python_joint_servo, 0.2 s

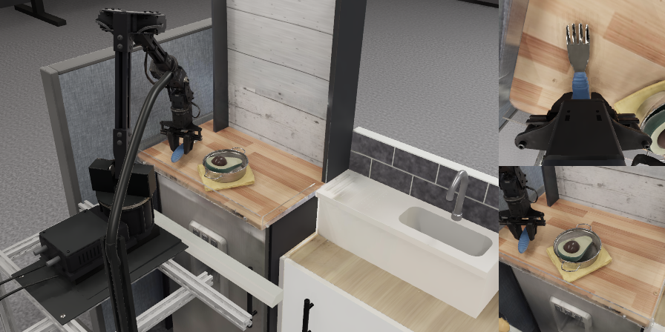R joints 31 15 28 3 45 4, 257 150 31, -1 0 -100, 39 -92 0, 22. Camera -454 -722 657, 63 58 -52, 68 -73 0
arm.servo_j([0.536, 0.266, 0.497, 0.053, 0.793, 0.061])
arm.gripper.move(0.022)

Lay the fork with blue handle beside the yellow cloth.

arm.servo_j([0.538, 0.295, 0.489, 0.061, 0.776, 0.057])
arm.gripper.move(0.000)
